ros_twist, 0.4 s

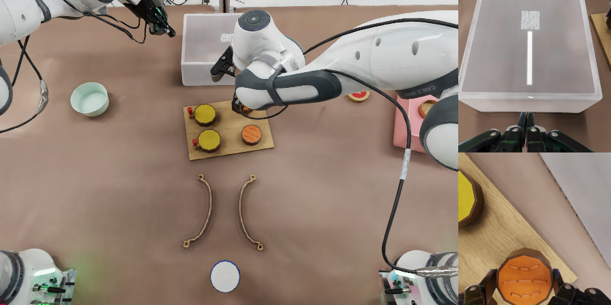R 522 -65 51, 2 1 -100, 86 -51 1, 66. L 741 185 129, 1 -49 -87, -100 -2 0, 0. Camera 19 -15 867, 37 1 -93, 0 -100 0

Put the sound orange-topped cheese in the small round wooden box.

right_twist: {linear: {x: -0.001, y: -0.001, z: 0.001}, angular: {x: 0.00, y: 0.00, z: 0.00}}
right_gripper: {position: 0.066}
left_twist: {linear: {x: 0.000, y: 0.000, z: 0.000}, angular: {x: 0.00, y: 0.00, z: 0.00}}
left_gripper: {position: 0.000}
